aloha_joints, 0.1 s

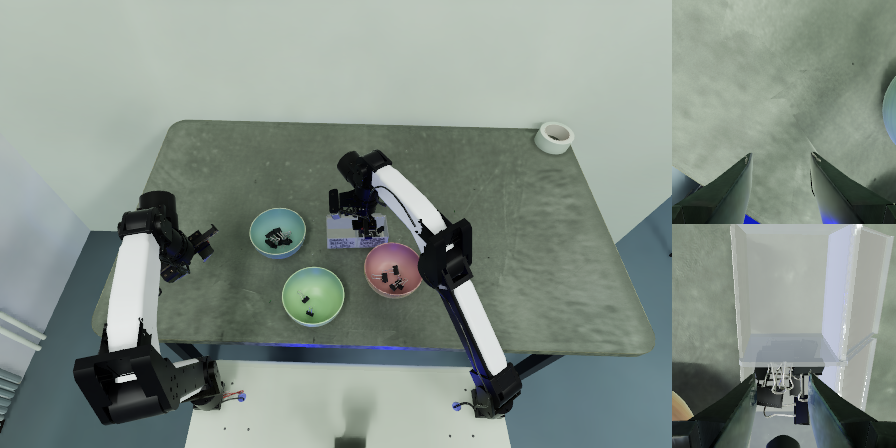R joints 34 143 141 -83 0 -60, 418 -30 69, 3 2 -100, 100 6 3, 30. L joints 13 69 64 -69 4 -29, 238 345 163, 24 0 -97, 65 -74 16, 35. Camera -162 34 922, 56 0 -83, 2 -100 1
[0.231, 1.208, 1.115, -1.212, 0.064, -0.506, 0.40, 0.596, 2.500, 2.454, -1.448, 0.004, -1.047, 0.34]

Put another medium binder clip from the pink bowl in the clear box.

[0.231, 1.208, 1.115, -1.212, 0.064, -0.506, 0.39, 0.599, 2.375, 2.358, -1.465, 0.006, -1.045, 0.33]
